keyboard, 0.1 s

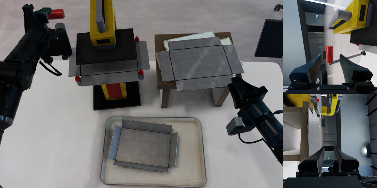R 248 594 359, -45 -3 89, 2 -100 -2, 28. L -253 454 473, 8 26 96, 1 96 -26, 54. Camera 878, -3 87 49, 100 3 0

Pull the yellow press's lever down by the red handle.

L> r1
